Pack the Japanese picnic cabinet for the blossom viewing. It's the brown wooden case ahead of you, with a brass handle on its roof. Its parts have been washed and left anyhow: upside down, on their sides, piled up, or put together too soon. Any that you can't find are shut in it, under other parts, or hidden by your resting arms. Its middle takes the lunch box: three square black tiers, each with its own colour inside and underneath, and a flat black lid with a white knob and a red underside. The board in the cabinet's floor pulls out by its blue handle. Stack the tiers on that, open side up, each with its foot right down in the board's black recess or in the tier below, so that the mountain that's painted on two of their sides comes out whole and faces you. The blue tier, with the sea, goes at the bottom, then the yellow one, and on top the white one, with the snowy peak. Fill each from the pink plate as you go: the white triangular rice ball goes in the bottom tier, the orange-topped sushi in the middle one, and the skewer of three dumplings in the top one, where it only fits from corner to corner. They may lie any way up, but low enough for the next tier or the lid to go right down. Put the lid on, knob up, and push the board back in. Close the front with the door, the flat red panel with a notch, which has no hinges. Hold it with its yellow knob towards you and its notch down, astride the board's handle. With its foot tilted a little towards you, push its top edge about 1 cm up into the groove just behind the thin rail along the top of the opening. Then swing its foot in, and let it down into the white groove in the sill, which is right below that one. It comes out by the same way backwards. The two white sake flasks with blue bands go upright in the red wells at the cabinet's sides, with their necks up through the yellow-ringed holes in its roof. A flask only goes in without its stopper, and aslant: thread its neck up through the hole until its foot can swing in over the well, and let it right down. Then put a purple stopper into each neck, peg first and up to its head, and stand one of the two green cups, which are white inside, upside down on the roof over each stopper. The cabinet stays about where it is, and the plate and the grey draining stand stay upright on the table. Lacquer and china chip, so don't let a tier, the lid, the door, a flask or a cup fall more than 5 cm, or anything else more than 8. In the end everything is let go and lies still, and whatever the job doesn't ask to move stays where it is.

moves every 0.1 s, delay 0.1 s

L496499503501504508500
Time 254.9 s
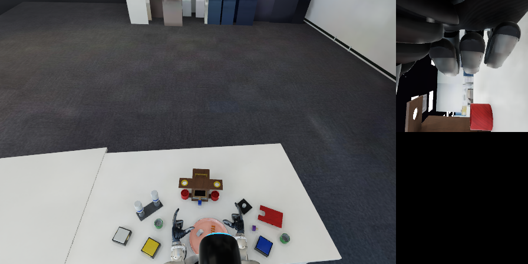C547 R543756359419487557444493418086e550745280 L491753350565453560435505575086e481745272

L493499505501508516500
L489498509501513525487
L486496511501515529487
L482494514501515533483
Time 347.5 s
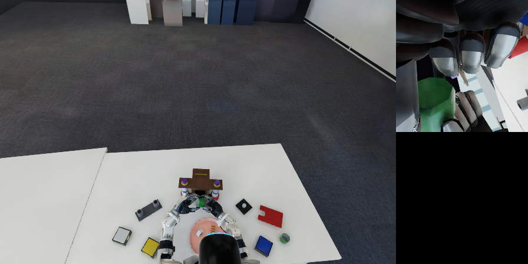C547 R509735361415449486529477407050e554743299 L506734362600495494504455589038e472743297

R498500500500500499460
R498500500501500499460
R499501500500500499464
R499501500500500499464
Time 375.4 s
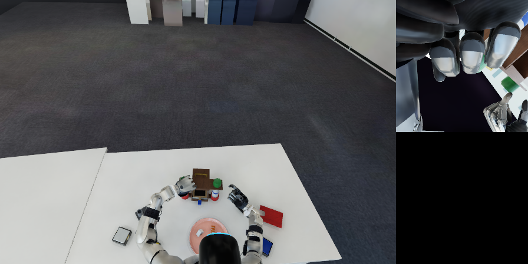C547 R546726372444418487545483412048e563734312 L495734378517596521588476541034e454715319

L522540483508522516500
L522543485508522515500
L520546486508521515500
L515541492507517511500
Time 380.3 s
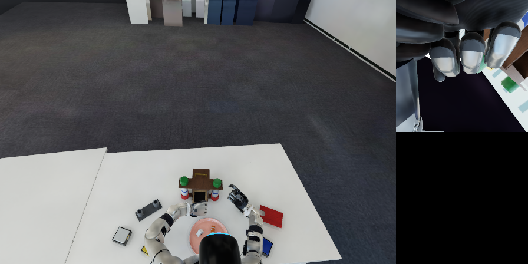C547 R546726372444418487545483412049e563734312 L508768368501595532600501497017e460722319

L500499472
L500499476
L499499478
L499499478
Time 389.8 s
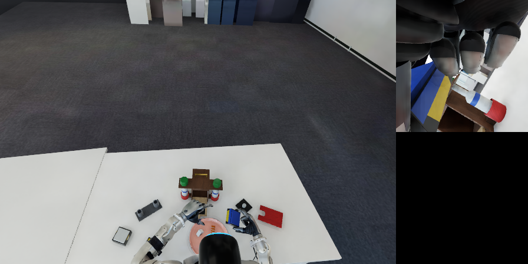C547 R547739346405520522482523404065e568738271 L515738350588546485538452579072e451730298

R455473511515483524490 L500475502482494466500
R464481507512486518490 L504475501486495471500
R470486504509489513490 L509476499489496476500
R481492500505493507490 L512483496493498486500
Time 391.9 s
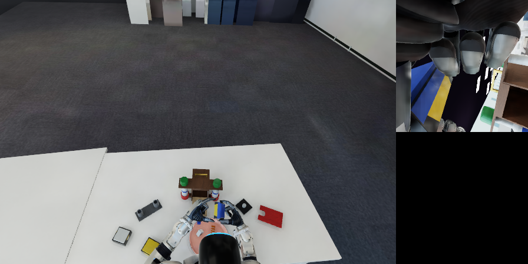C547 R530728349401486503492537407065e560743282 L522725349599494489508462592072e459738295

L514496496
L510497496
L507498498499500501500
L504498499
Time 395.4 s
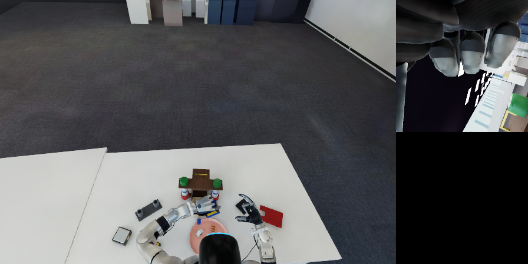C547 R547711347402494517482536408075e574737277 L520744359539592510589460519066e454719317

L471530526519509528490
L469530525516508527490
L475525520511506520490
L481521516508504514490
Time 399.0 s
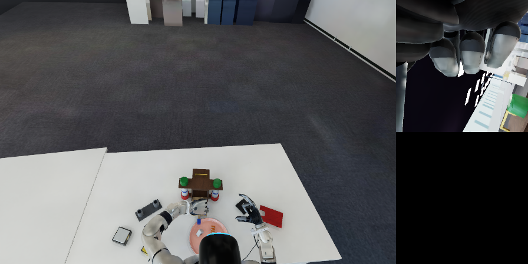C547 R547711347402494517482536408075e574736277 L508764369502595532600499497066e459717321

L499503498
hold
hold
hold
L500500500500500500514
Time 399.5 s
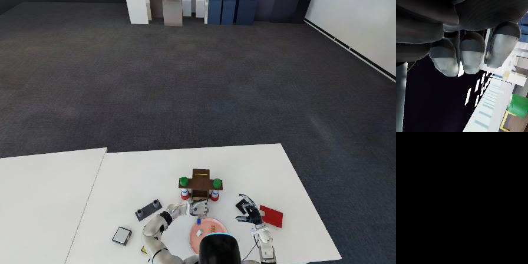C547 R547711347402494517482536408075e574736277 L508764369501595532600500497066e459717321

L500500500500500500514
L500494500500500500512
L500488500
L501479500
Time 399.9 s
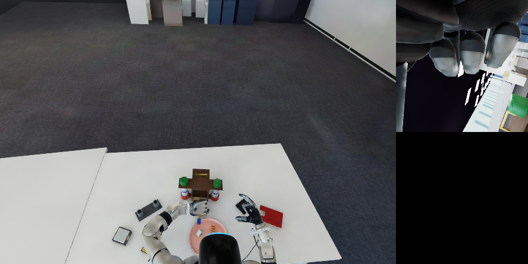C547 R547711347402494517482536408075e574736277 L507764368501595531600500497075e458717321

L503471502
L501473499500502499500
L500478496500504499500
L496488487501510500486
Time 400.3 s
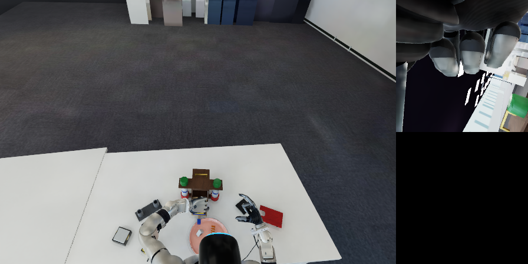C547 R547711347402494517482536408075e574736277 L507756368500595532600501496075e456713321

L494496479502516500486
L492506470502521501479
L491514464499523502486
L496513464498523501481
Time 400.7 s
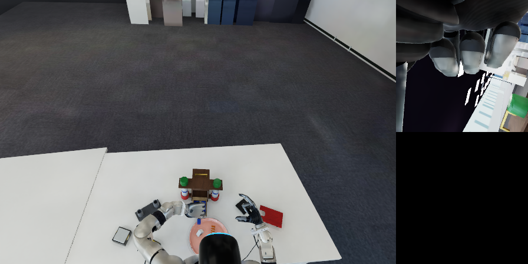C547 R547711347402494517482536408075e574736277 L504756360506595532598502478053e452711318

L500509466498522501486
L498504464500524501495
L494501461501527501500
L492501461501527500500
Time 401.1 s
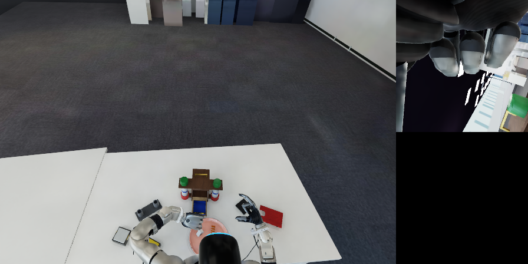C547 R547711347402494517482536408075e574736277 L503758348513595528587502451035e449710316

L493502462500526499500
L497505471499521499500
L502507480499518499500
L506507491499510499500
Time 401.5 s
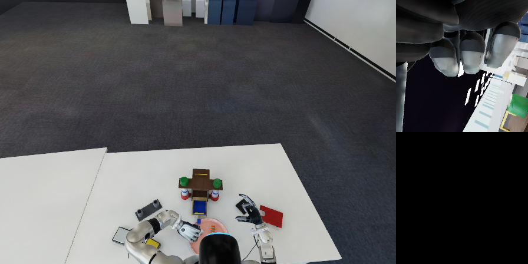C547 R547711347402494517482536408075e574736277 L501759336522595523570502428035e447708314

L506506499499505500500e508495510
L503503502e506493509
L501503500
L499503498
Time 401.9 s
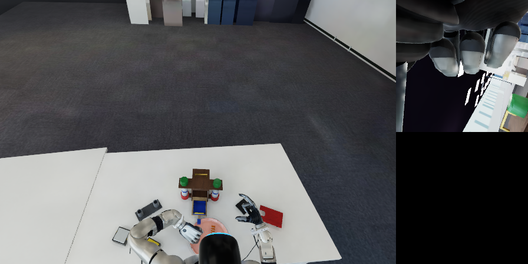C547 R547711347402494517482536408075e574736277 L503760335523595522563502423035e449707316

hold
hold
hold
L507500505
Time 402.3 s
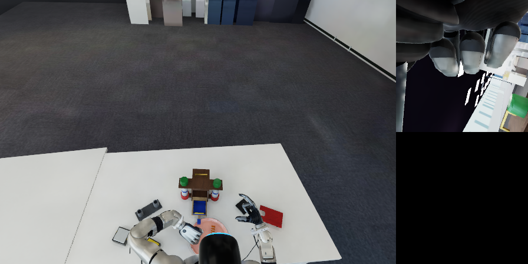C547 R547711347402494517482536408075e574736277 L503761335523595521564501423035e449707317

L513499510500499500500
L513505512
L510510511
L506514509e512503509
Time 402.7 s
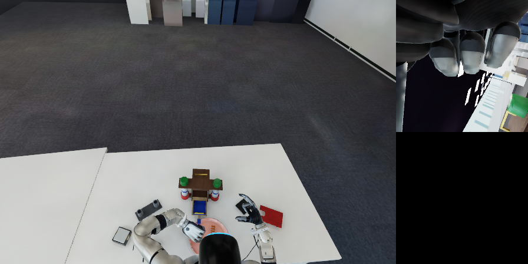C547 R547711347402494517482536408075e574736277 L507762337524595520564500423035e452709319

L503517507e511502508
L501515504
L502512503
L501506502
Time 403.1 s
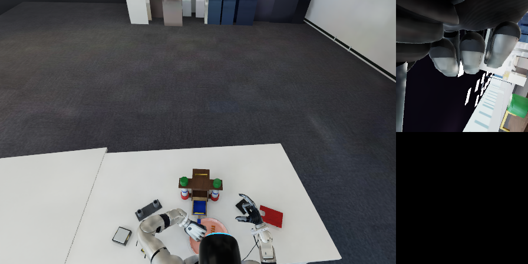C547 R547711347402494517482536408075e574736277 L509767339523595521565501424035e456710322

L500504501
L500502500500500500466e503495504
L500502500500500500466e503494504
L500501500499499500487
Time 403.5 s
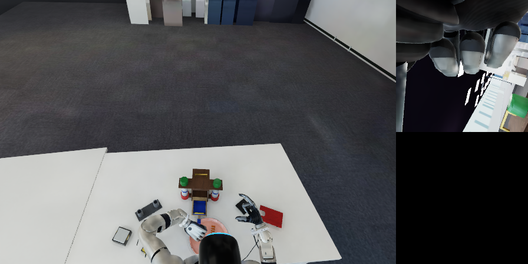C547 R547711347402494517482536408075e574736277 L509768340523595521565501424017e456711322

L500501500500500500487
L500500500500500500487
L500499500
L500497500
L500498500
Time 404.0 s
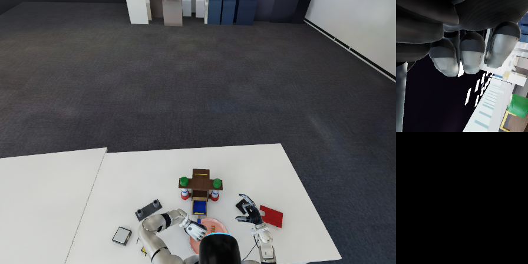C547 R547711347402494517482536408075e574736277 L509768340523595521565501424017e457710323

L500498500
hold
hold
hold
hold
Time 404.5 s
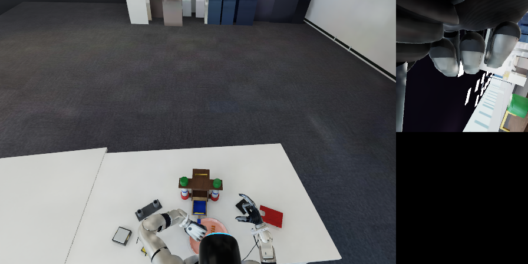C547 R547711347402494517482536408075e574736277 L509768340523595521565501424017e457709323

hold
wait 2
L500495500
L500491500
L500483500
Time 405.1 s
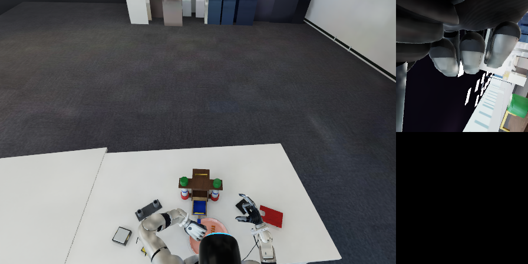C547 R547711347402494517482536408075e574736277 L509767340523595521565501424017e456708323

L501477499
L503475500499495497490
L506477501499490495490
L508484505499481493490
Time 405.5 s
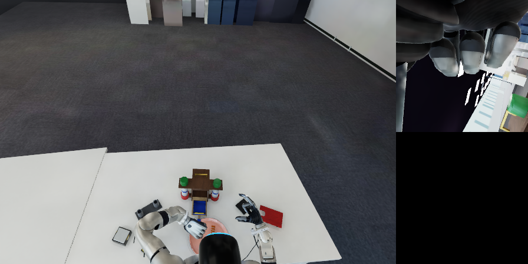C547 R547711347402494517482536408075e574736277 L508760340523595522568500427017e454704322

L509488509499474491490
L506493513499470491490
L504493515499469492490
L501493518499469495490
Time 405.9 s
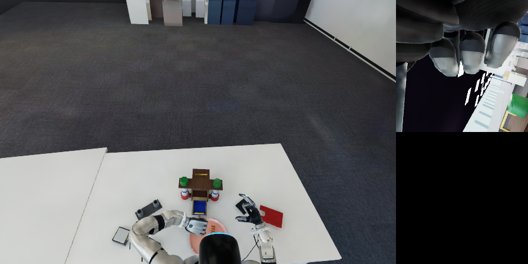C547 R547711347402494517482536408075e574736277 L510757343523593528587494451017e450705318

L499492519498469496490
L497488522498468498490
L495485524499467499490
L496481526499467501490
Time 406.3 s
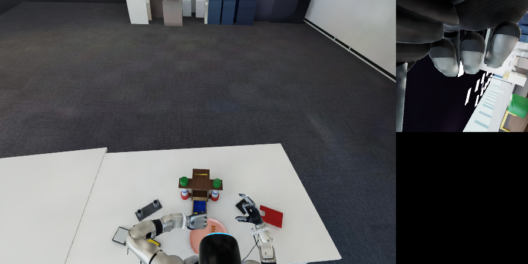C547 R547711347402494517482536408075e574736277 L508754350513593533599491488017e448706315

L496479527499467502490
L498479529500466503490
L499480530501464503490
L498491528499462503490
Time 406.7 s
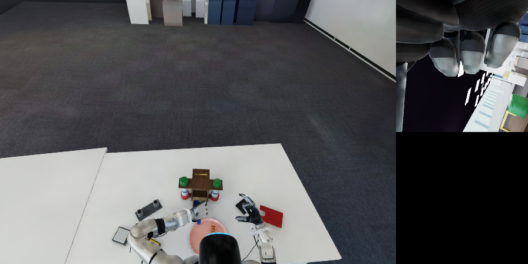C547 R547711347402494517482536408075e574736277 L507748360494594534596496529017e450707317

L497500525497462501490
L496511519498470500490
L495516513499478500490
L495515508501488501490
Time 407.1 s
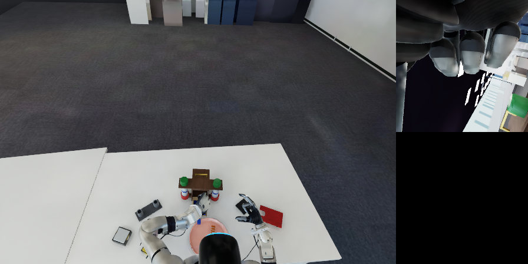C547 R547711347402494517482536408075e574736277 L507750366481595524578500563017e458712323

L497511505502494501490
L498505503
L500501502
L501498502
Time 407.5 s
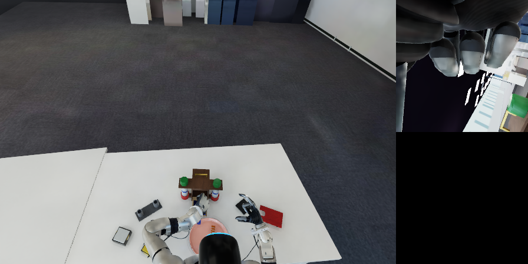C547 R547711347402494517482536408075e574736277 L506754367478595522572501569017e460715323

L501498502
L501498501
L501499501
hold
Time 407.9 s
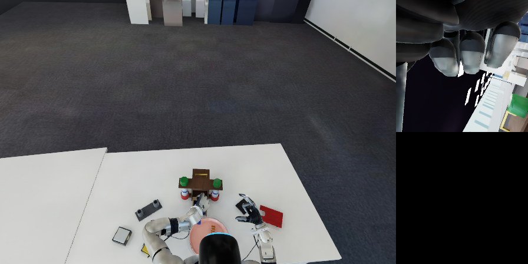C547 R547711347402494517482536408075e574736277 L506754368477595523572501569017e460715323

hold
hold
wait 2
L500503500
L500506500
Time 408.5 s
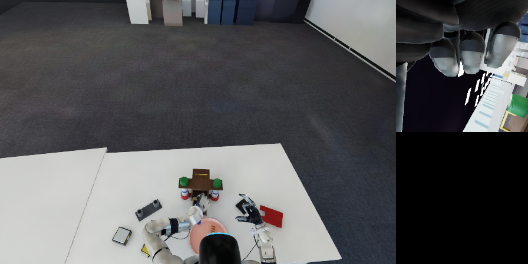C547 R547711347402494517482536408075e574736277 L506754368478595523572500569017e460715323

L500506501500501499490
L500507500
L500508500
L499508499
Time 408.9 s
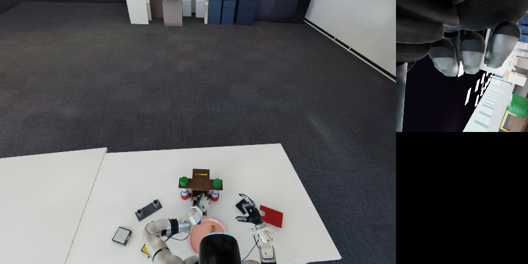C547 R547711347402494517482536408075e574736277 L506756368479595524573499569017e460716323

L500508499
L500508500
L500507500
L499508500
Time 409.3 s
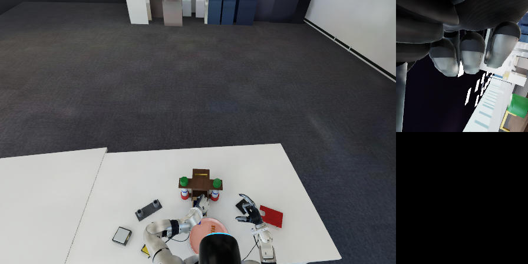C547 R547711347402494517482536408075e574736277 L506758368479595523573499569017e461718322

L499509499
L500508499
L499505499
L499503499
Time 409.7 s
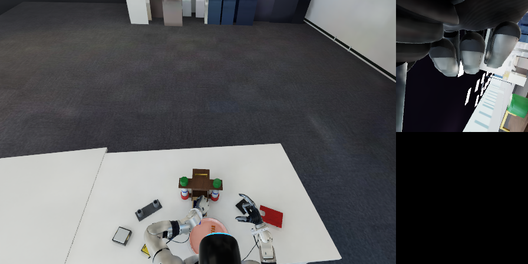C547 R547711347402494517482536408075e574736277 L506761368479595523573499569017e461719322

L499502499
hold
hold
hold
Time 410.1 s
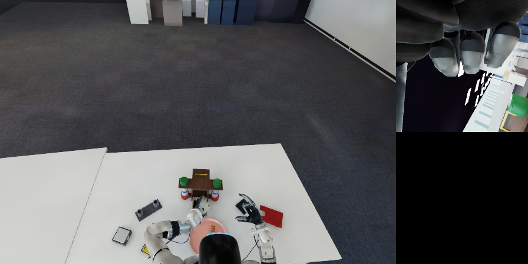C547 R547711347402494517482536408075e574736277 L506761368479595523573499569017e461719322

L500501500500500501519
L500500500500500500519
L500500500500500500511
hold
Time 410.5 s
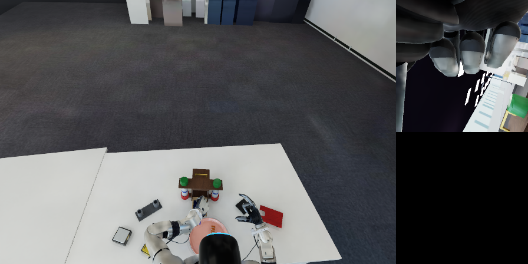C547 R547711347402494517482536408075e574736277 L506762368479595523573500569026e462719322

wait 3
L502500501
L504500503
L505497505
L506495506
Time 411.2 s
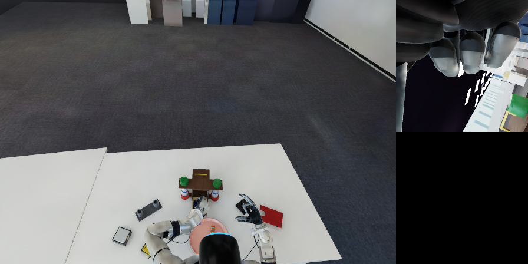C547 R547711347402494517482536408075e574736277 L507762368479595523573499568027e462719322

L506494507
L506494507
L506495507
L506496506
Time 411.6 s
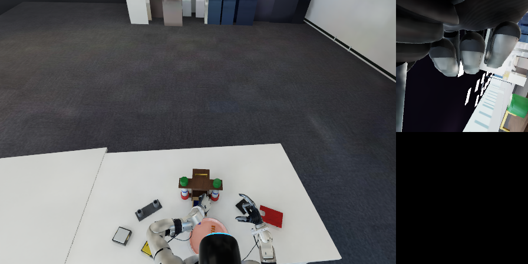C547 R547711347402494517482536408075e574736277 L509760370479595524573499568027e464718324

L506497506
L506498506
L504493505
L503488504
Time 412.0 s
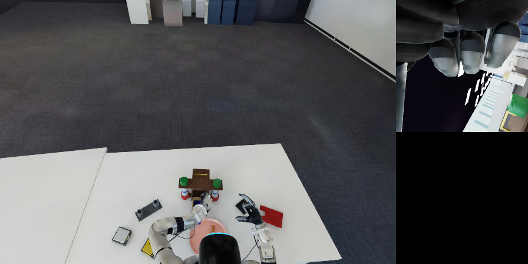C547 R547711347402494517482536408075e574736277 L511759372479595523573499568027e466718325

L502483503
L502481502
L501487501
L501494500
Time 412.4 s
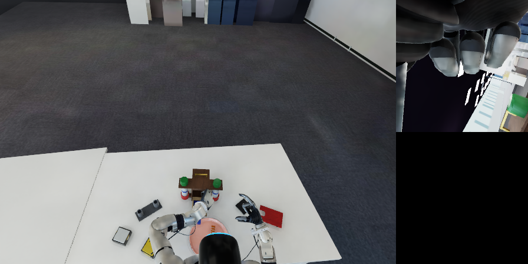C547 R547711347402494517482536408075e574736277 L512754373479595524573499569027e466715326

L500498500
L500498501
hold
hold
hold
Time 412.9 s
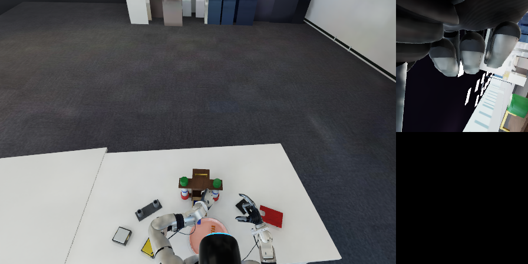C547 R547711347402494517482536408075e574736277 L512753373479595523573500568027e466715326

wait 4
L499496499
L498492498499499499500
L495493493498498495517
L493496489498497492517
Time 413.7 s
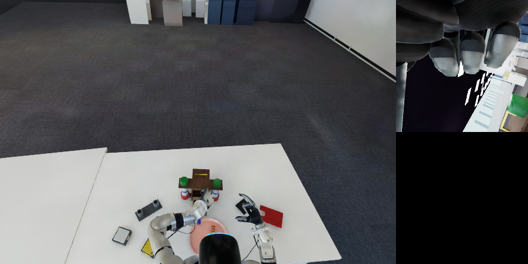C547 R547711347402494517482536408075e574736277 L511751373479595523572499569031e465714326

L488501484497494487523
L486504481497492484517
L481504476498487478523
L478503473499483474518
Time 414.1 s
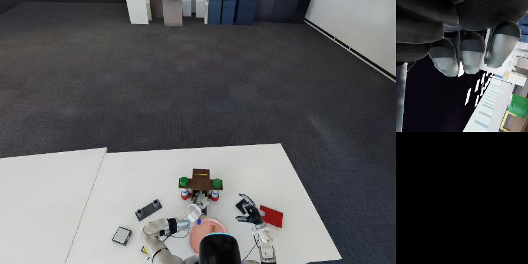C547 R547711347402494517482536408075e574736277 L505753367491598517565492576060e458717320

L475498475501479472508
L477494480503477472500
L476492485504475473500
L474492488503474474500
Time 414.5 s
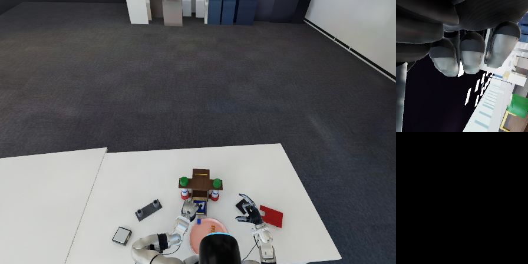C547 R547711347402494517482536408075e574736277 L496754358518597518537476590072e450723307

L471495489502472475500
L469498489501471476500
L467502487500470478500
L465504484499470479500
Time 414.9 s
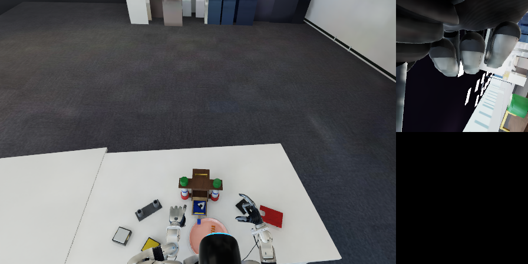C547 R547711347402494517482536408075e574736277 L485754353538588530495470595072e448728295

L463508478497469480500
L461510475497468481500e513515450
L461511468496468483500e518512446
L459510463496468485500
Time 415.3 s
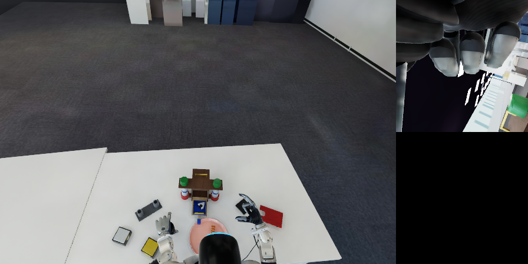C547 R547711347402494517482536408075e574736277 L472758344544579542452481585072e451733279

L462507458496471487500
L465506455496472488500
L470504456497476491500
L473502459498479494500
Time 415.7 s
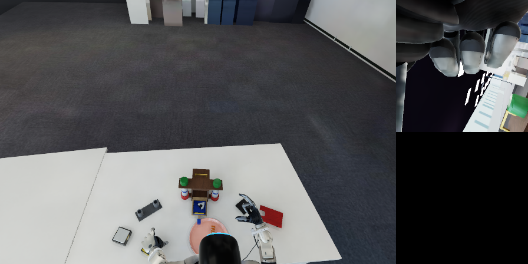C547 R547711347402494517482536408075e574736277 L458762329538575554421496561072e460734261

L481501467499485497500
L487501475499489498500
L493503484499494498500
L497505489499497499500e515499491
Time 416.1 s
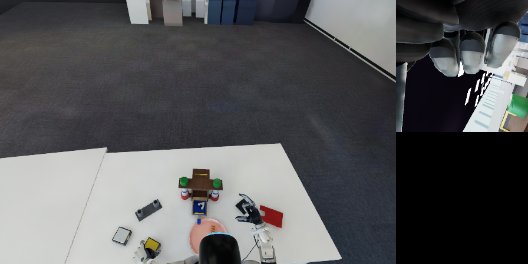C547 R547711347402494517482536408075e574736277 L450763319530574561410500544072e467731252

L500505492e512499494
L501504493
L502502493
L503503493
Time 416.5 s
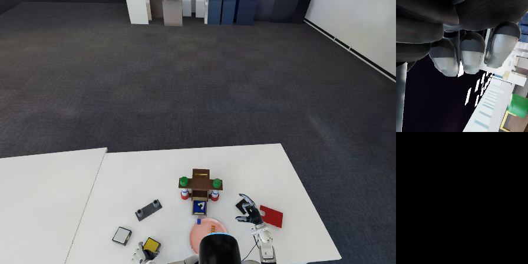C547 R547711347402494517482536408075e574736277 L449764318529573562409500542072e470731251

L503503493
L504503494
L504502496
L503500498
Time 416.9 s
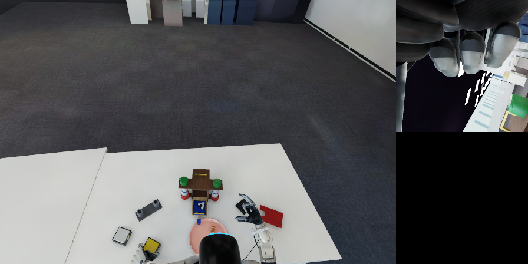C547 R547711347402494517482536408075e574736277 L450764317529574561410500543072e470731250

L501500498
hold
hold
hold
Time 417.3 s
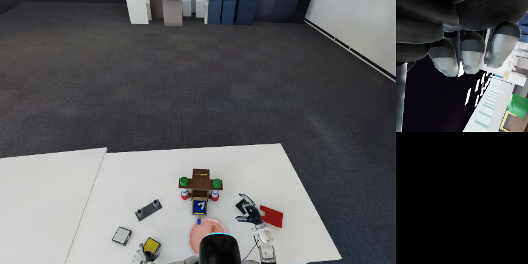C547 R547711347402494517482536408075e574736277 L450764316529574560410501543072e470731250

hold
L498509501
L496517502
L495521503
L495518503
L496514503
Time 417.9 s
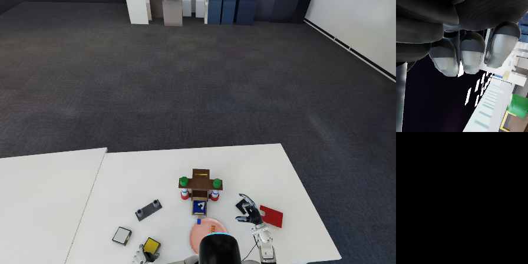C547 R547711347402494517482536408075e574736277 L449769317529574560410501543072e471732250

L497511502
L498507502
L499504501
L499502501500499500460
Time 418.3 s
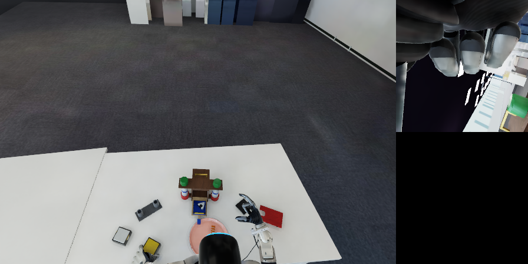C547 R547711347402494517482536408075e574736277 L448773317529575560410501543072e472733251

L500501501500499500460
L500501501500499500460
L500501501500500500460
L500501501500500499460
